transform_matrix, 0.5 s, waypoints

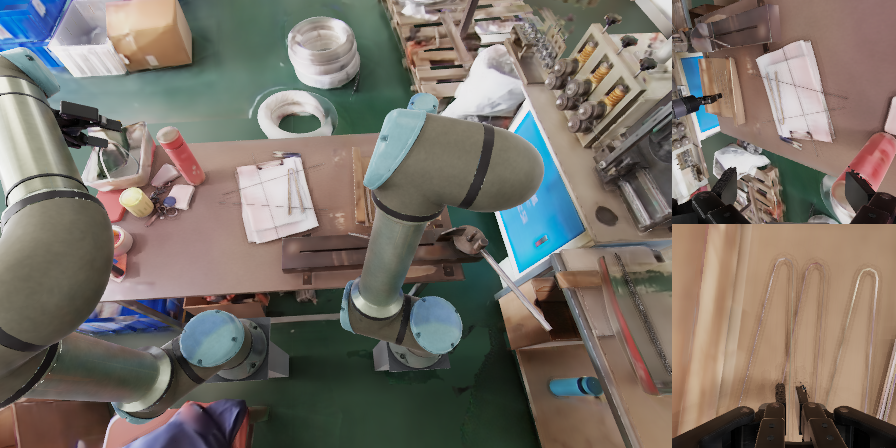R 520 -283 36, -1 -1 -100, -9 100 -1, 11. L 427 459 381, 26 -66 -70, 11 74 -66, 88. Camera -118 -20 935, 46 -2 -89, -6 -100 0
right matrix: -0.996 -0.089 -0.007 0.520 -0.089 0.996 -0.007 -0.283 0.007 -0.006 -1.000 0.036; gripper: 0.011
left matrix: -0.959 0.108 0.262 0.427 -0.097 0.745 -0.661 0.459 -0.267 -0.659 -0.703 0.381; gripper: 0.088

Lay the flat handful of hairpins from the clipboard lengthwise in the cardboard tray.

right matrix: -0.996 -0.089 0.004 0.514 -0.089 0.996 -0.006 -0.223 -0.004 -0.007 -1.000 0.126; gripper: 0.019
left matrix: -0.958 0.113 0.264 0.426 -0.092 0.751 -0.653 0.458 -0.272 -0.650 -0.710 0.380
